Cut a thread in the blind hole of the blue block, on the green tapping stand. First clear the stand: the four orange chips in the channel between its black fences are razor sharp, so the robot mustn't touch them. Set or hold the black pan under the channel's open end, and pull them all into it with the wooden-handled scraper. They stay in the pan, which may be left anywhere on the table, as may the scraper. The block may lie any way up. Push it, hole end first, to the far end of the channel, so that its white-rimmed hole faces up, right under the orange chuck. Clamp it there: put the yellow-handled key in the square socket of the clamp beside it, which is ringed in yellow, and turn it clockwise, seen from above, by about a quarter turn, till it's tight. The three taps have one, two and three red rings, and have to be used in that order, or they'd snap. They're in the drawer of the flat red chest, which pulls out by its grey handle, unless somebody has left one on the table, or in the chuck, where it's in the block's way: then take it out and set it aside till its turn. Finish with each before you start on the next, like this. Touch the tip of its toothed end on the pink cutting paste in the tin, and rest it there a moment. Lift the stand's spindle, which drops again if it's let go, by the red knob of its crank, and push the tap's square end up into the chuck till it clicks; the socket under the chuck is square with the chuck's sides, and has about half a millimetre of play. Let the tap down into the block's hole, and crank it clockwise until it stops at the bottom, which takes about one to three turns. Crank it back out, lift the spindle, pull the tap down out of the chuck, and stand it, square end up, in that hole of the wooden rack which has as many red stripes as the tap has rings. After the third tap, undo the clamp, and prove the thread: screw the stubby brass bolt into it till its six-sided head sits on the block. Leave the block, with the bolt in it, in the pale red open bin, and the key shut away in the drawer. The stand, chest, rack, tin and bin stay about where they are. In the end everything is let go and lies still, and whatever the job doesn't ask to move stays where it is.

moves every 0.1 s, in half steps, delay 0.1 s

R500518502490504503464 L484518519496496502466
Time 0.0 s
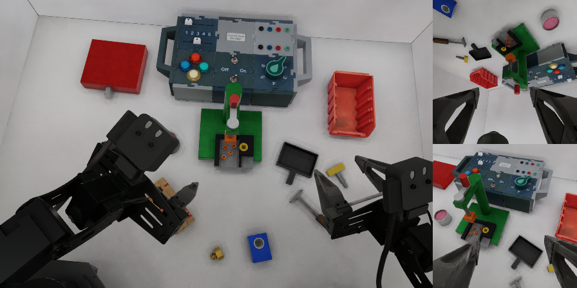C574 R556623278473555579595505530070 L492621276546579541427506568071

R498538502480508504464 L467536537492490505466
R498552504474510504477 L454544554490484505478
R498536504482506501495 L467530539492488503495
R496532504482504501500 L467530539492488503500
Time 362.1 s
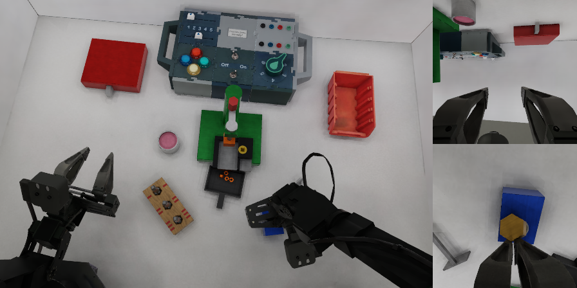C574 R542686264500600500401500487000 L450650291524531592403500525045

R498506500500626500500
R498504500500626500500
R498506500500626500500
R498506500500626498500
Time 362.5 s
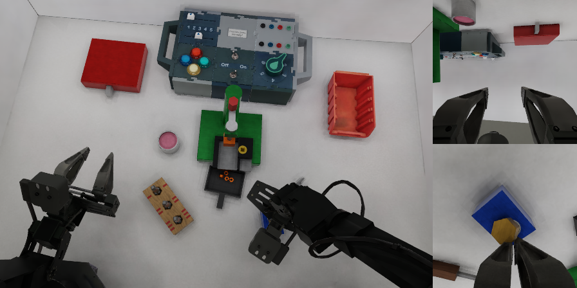C574 R542686263500600500422500563000 L450650291524531592403500525045

R498506500500626498500
R496506502500626500500
R496506504500626500500
R496504504500628500500
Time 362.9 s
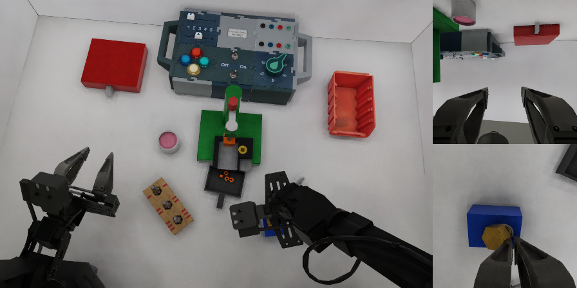C574 R542686263500600500492500600000 L450650291524531592403500525045

R497504506500628500500
R497504506502626500500
R497504506502626498500
R497504506502628498500
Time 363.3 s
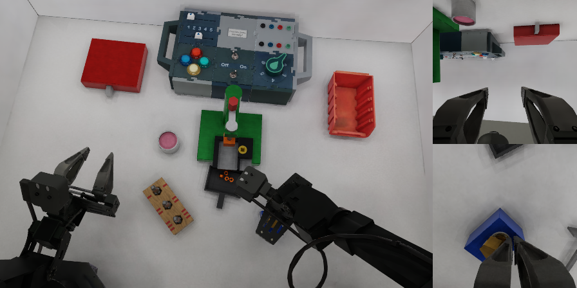C574 R542687263500600499567500574000 L450650291524531592403500525045

R494504504502626500500
R496504504500626500500
R496506502500626500500
R498506502500628500500
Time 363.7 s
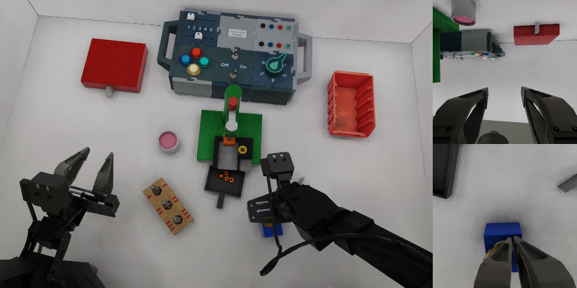C574 R542687264500600500600500502000 L450650291524531592403500525045

R498506502502628498500
R498506502502626498500
R498504502502624498500
R498506498500624498500
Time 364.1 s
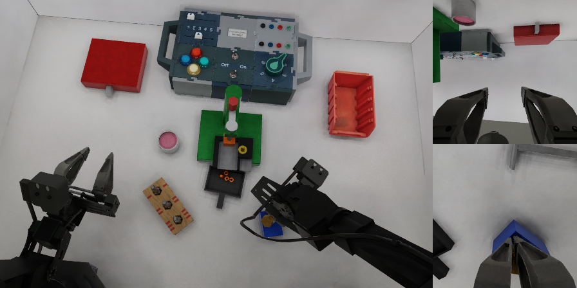C574 R542687264500600500569500427000 L450650291524531592403500525045

R500506498500624498500
R498506498500624500500
R498506498500624500500
R500506496500624498500
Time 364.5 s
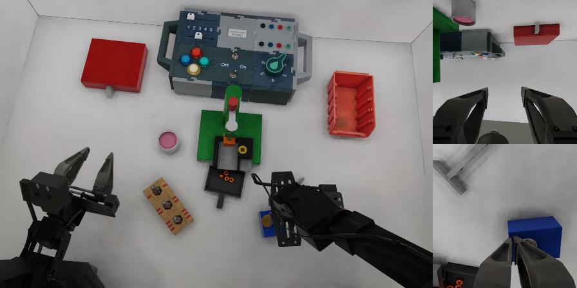C574 R543687265500600500494500400000 L450650291524531592403500525045

R498506496500624498500
R498508496500624498500
R498508494498576498500
R498506494498530498500
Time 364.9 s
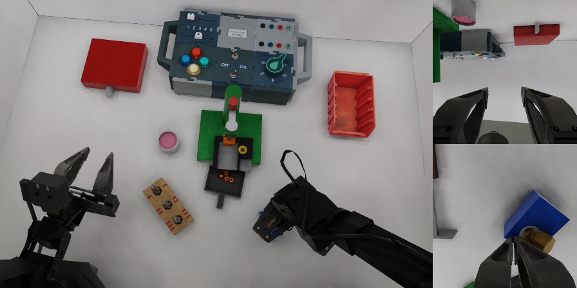C574 R543687264500600500426500433000 L450650291524531592403500525045

R498506496
R498506496
R496506496
R496504496
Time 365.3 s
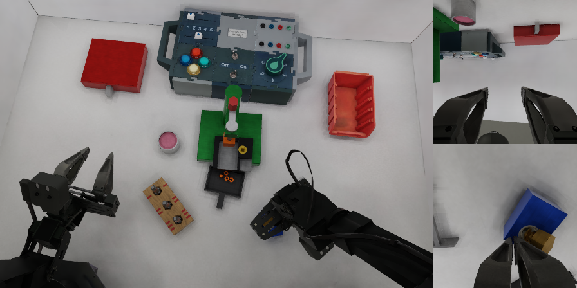C574 R543687264500600500421500439000 L450650291524531592403500525045

R496502496
hold
hold
hold
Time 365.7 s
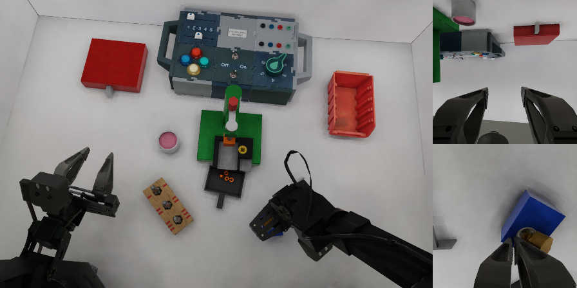C574 R543688264500600500421500439000 L450650291524531592403500525045

hold
R500458502
R500416502
R497426506502456502500
R496460504502412504500
R496486504502386504500
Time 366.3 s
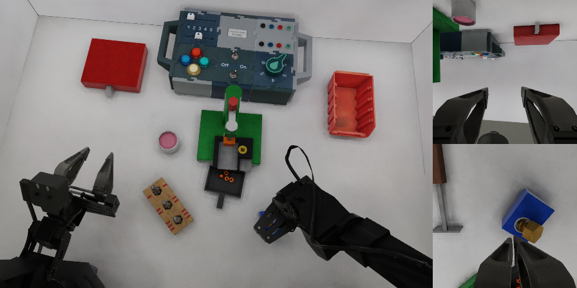C574 R543679263501600499432500426000 L450650291524531592403500525045

R497490506502384504500
R498492506500384504500
R500494504500382504500
R500494506500384504500
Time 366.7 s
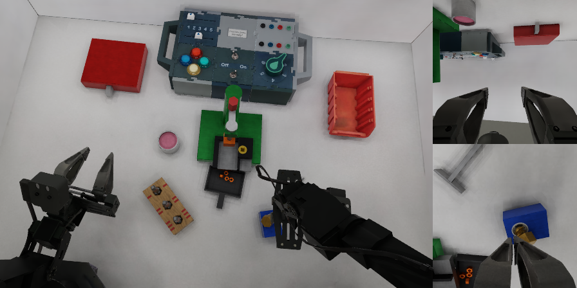C574 R542678263501600499502499400000 L450650291524531592403500525045

R499494508502384504500
R501494508502384504500
R501494508502384504500
R501494510502384504500
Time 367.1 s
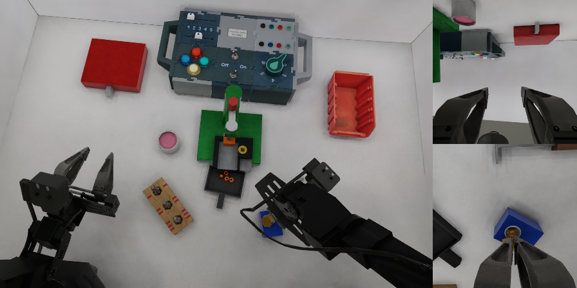C574 R542678263501600498578498437000 L450650291524531592403500525045

R503494510502384504500
R501494512502386504500
R501494510502386504500
R501494512502384504500
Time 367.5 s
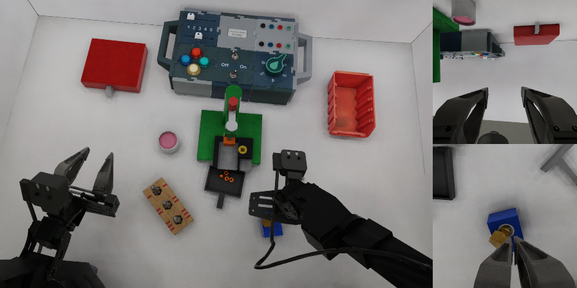C574 R542678263501600498600499499000 L450650291524531592403500525045

R501494512502384504500
R501494512502384504500
R499496512502386504500
R497496512502386504500
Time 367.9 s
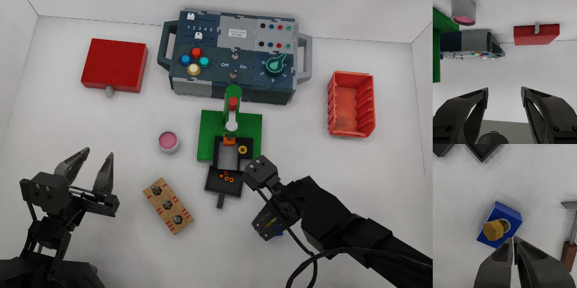C574 R542678263501600498573500569000 L450650291524531592403500525045

R499496512502384504500
R499496512502384504500
R497496510500384504500
R497496508500384504500
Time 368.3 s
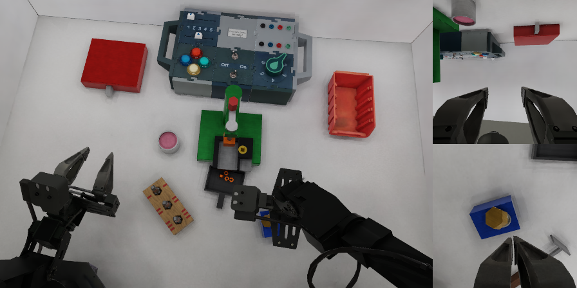C574 R542678263501600499506501600000 L450650291524531592403500525045

R497496508500384504500
R497496508502384504500
R497496506502384504500
R497496506502428504500
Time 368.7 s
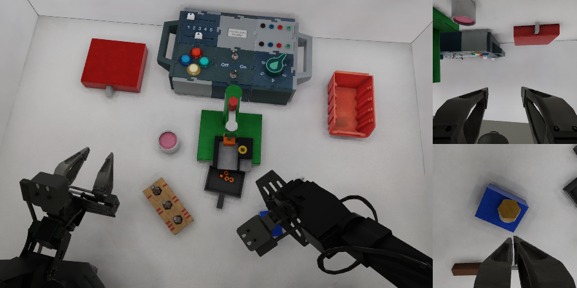C574 R542678263501600499435502576000 L450650291524531592403500525045

R496498504502470502500
R496496504502494502500
R498498502
R498496502
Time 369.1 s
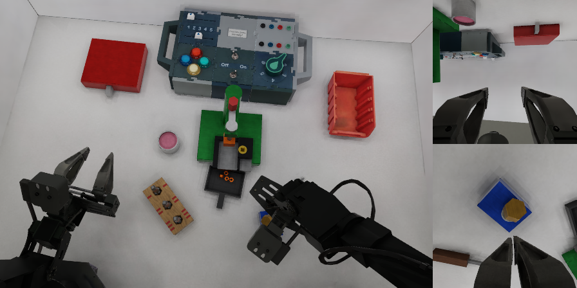C574 R542678263501600499420501560000 L450650291524531592403500525045

R498496502
R498496502
hold
hold
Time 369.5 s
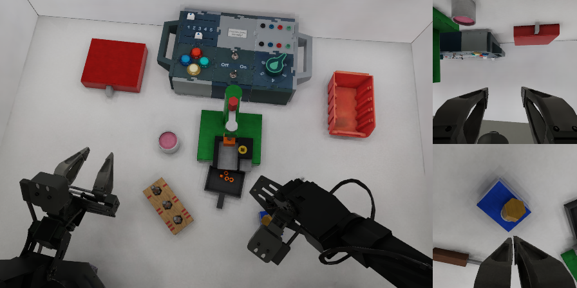C574 R542678263500600500420501560000 L450650291524531592403500525045

hold
hold
R496502494507498487538
R491504491514498475538
R485506485517492466528
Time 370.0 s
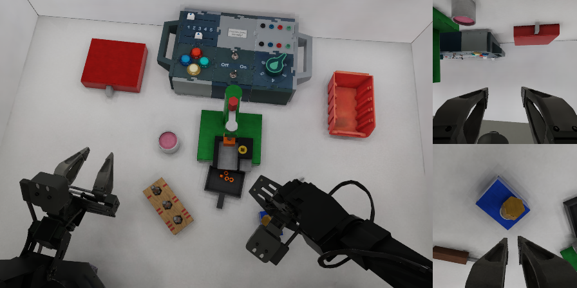C574 R542677264504600503421501561019 L450650291524531592403500525045

R485508485519490462509
R487508487519492462500
R485506489521490462500
R485506491521492462500
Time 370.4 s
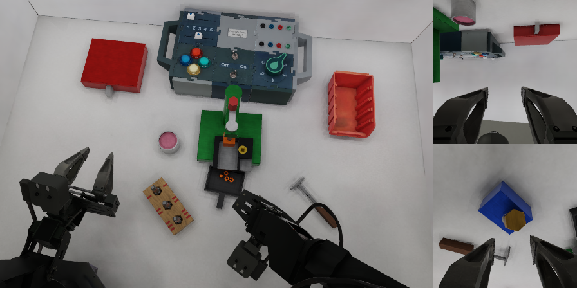C574 R539678260524596514420511559037 L450650291524531592403500525045

R485506491521492462500
R485506491519492464500
R487504493517494468500
R488502495514494475500
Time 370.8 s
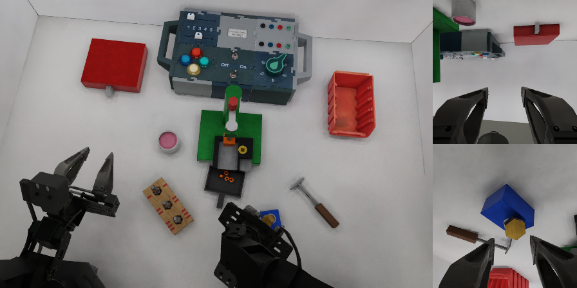C574 R537679258543587526422521559037 L450650291524531592403500525045

R490502495514496477500
R490502495514496475500
R487502493514496475500
R490502497509496483500
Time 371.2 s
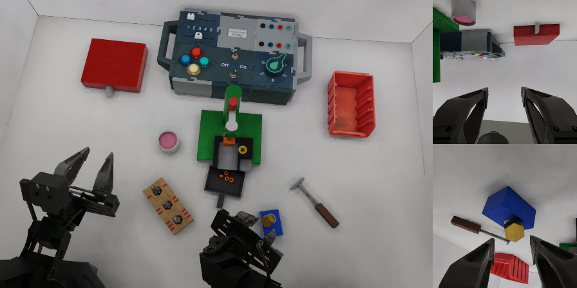C574 R535680256554577533424527559037 L450650291524531592403500525045

R496502500505498492500
hold
hold
hold
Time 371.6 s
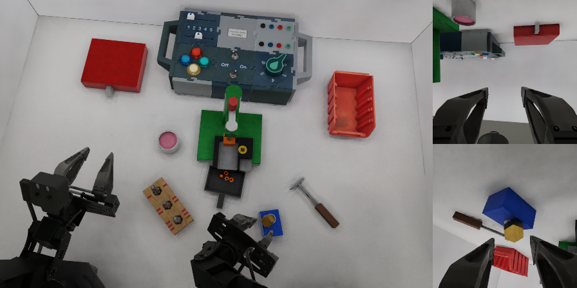C574 R534680256557574536425530559037 L450650291524531592403500525045

hold
hold
hold
hold
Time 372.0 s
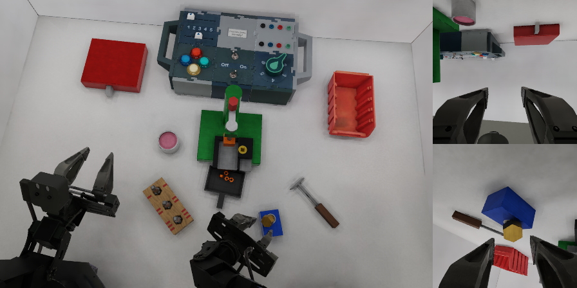C574 R534680256558573536425530559037 L450650291524531592403500525045

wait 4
R508508503
R513514509498500500500
R517518509
R519514507
R520512504
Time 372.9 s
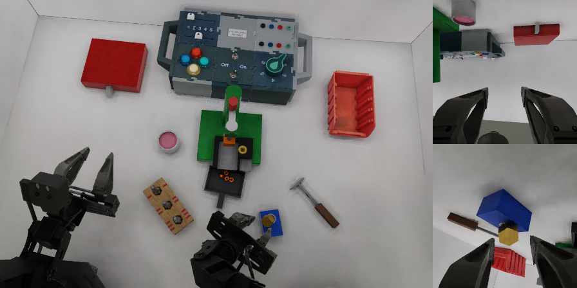C574 R534682257556574537424529558037 L450650291524531592403500525045

R518512505496502498500
R524514504
R525514506
R522514504
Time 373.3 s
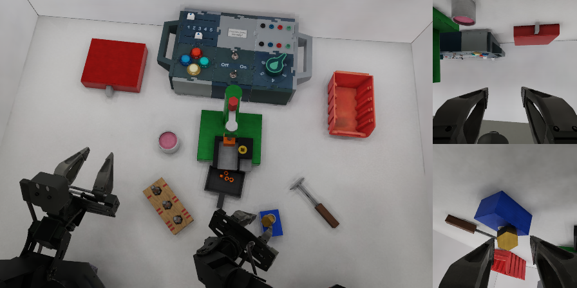C574 R535684258556574536424529558037 L450650291524531592403500525045

R520510502
R518504501
R516502499
R514502499
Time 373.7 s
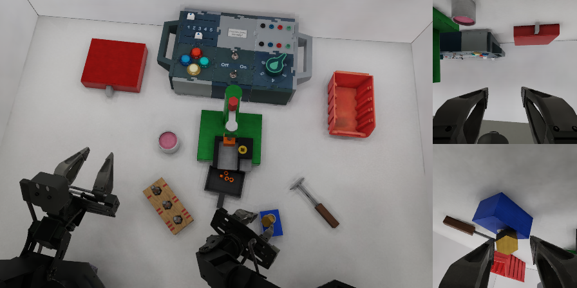C574 R536685259556574536424529558037 L450650291524531592403500525045

R516502499
R514502499
R512502499
R508500499
hold
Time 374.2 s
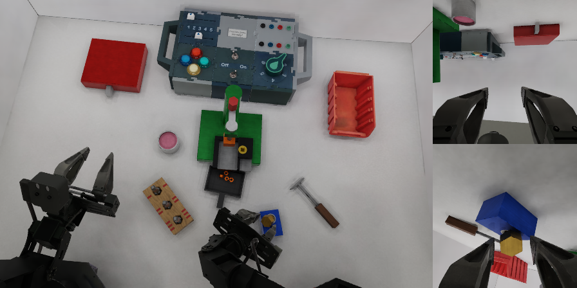C574 R537685259557574535425531558037 L450650291524531592403500525045

hold
hold
R500500498500500500463
R498500500500500500463
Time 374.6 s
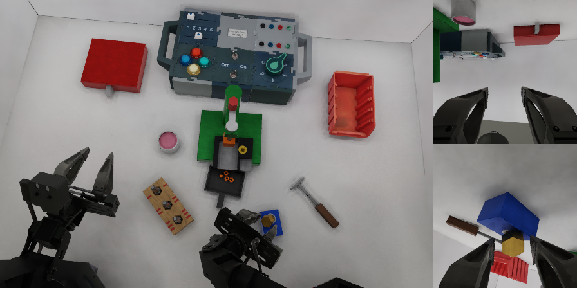C574 R538685258558574535425531558031 L450650291524531592403500525045

R498500500500500502476
R498500500500500500477
R498500500500500500477
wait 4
R498480498
R494460497
R492462497491486507490
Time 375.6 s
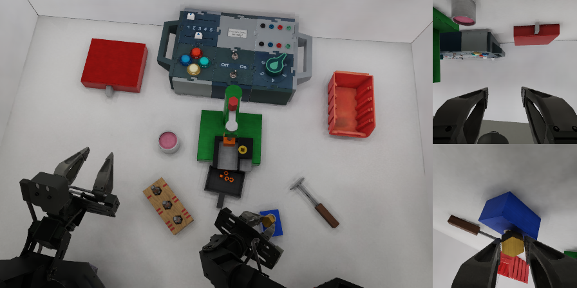C574 R538684258558573534425532559024 L450650291524531592403500525045

R492474501483474515490
R496486500477468518490
R498492504476468520490
R502494504475468518490
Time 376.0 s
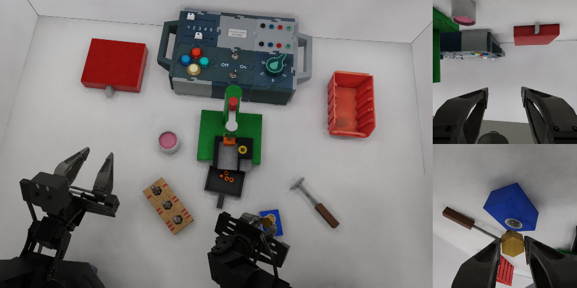C574 R537680258546582534414532539024 L450650291524531592403500525045

R502494504475468518490
R500494504478468520490
R502494504478468520490
R502496504476468520490
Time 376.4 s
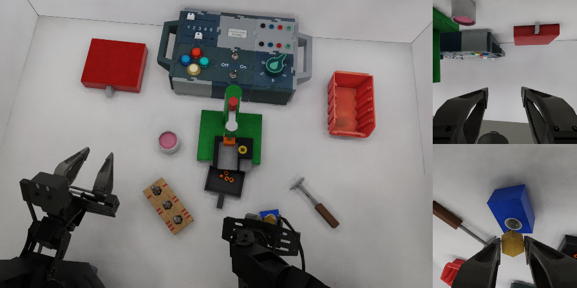C574 R538680258533590529406529518024 L450650291524531592403500525045

R502496504475468518490
R502494506478470520490
R500496502478470520490
R502494502475470518490
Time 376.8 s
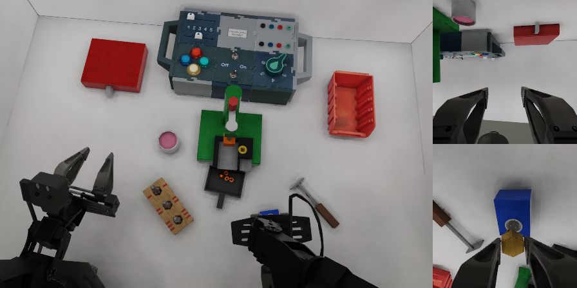C574 R539680259519596520402521492024 L450650291524531592403500525045

R500494504475470518490
R500496502475472518490
R498494504476474520490
R496502504483482515490
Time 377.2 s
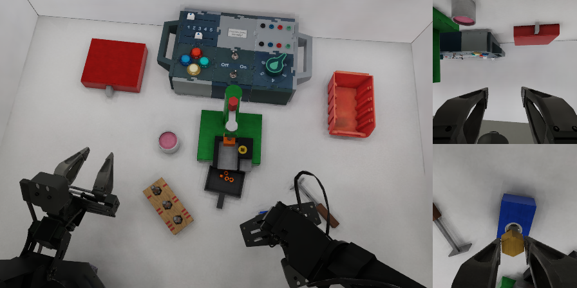C574 R541680258507600506406509468024 L450650291524531592403500525045

R493506511491492513490
R491508511495494508490
R491506511498496506490
R493502511
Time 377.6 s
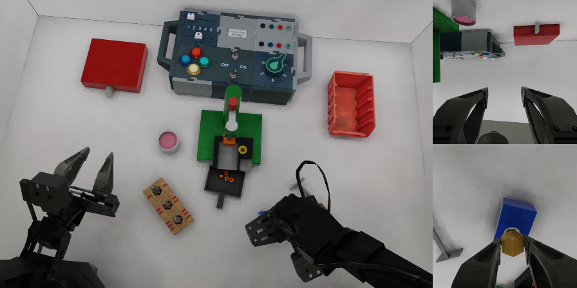C574 R541681258501600499408501461024 L450650291524531592403500525045

R493500511
R495500508
R497500506
R495498508
R495498508
R498498504
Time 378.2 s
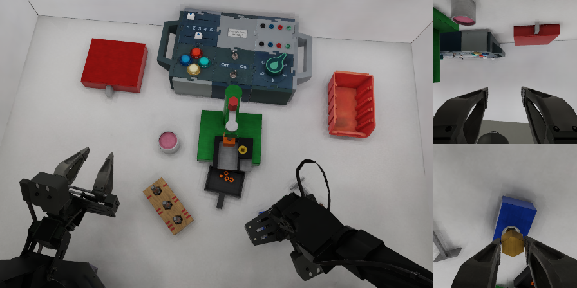C574 R541681259500600500408500460024 L450650291524531592403500525045

R498498504
hold
hold
hold
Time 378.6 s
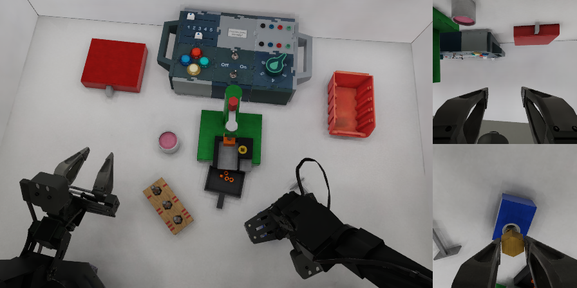C574 R541681259500600500408500461024 L450650291524531592403500525045

hold
R500506500
R498512500
R498510500
R500512498
R500514500
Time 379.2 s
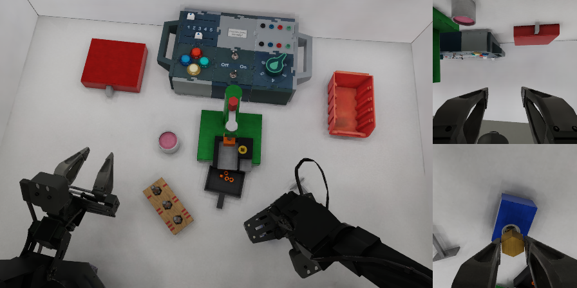C574 R540682259500600500408500461024 L450650291524531592403500525045

R500518498
R502516498
R502510498
R502506498
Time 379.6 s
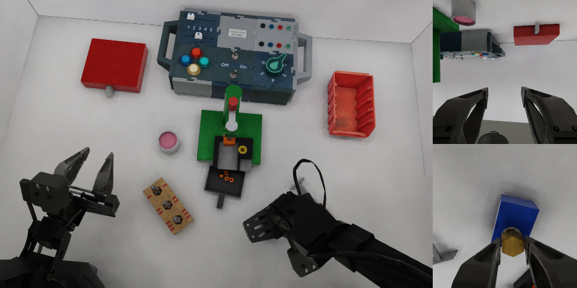C574 R540685260499600500408500461024 L450650291524531592403500525045

R503504494
R504502496
R502502496
R504502496
R504502498
R504502496
R504502496
R502502496
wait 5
R500502498500546498490
R500502498498592498490
R500502498500616498490
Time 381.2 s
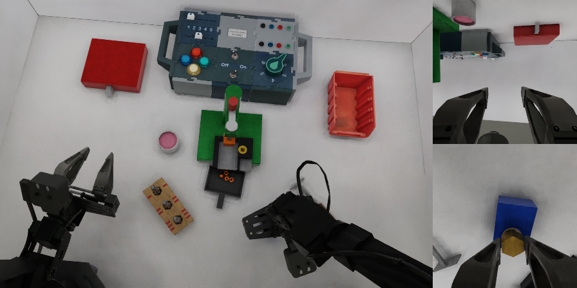C574 R540685260500600501402500478024 L450650291524531592403500525045

R500504498500620498490
R500504498500620498490
R498502500500620498490
R498504498498620498490
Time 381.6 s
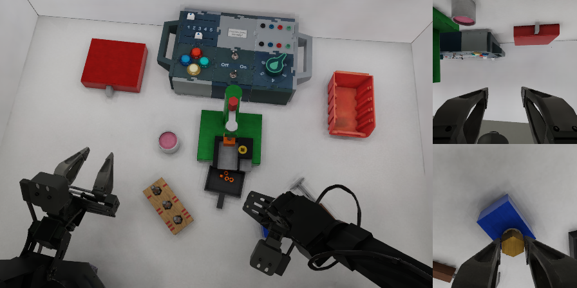C574 R540685260500600501415499553024 L450650291524531592403500525045

R498504498498620498490
R498504498498622498490
R498504498498622498490
R498504498500622498490
